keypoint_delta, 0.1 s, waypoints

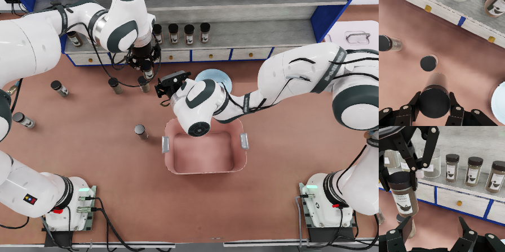R -95 850 530, -35 46 82, 92 0 40, 72. L -178 819 563, -2 100 3, 89 0 45, 44. Camera 1045, -1 94 35, 100 1 0

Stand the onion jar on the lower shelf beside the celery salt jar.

R469504482490499492495499503 L492497497468500476541500509
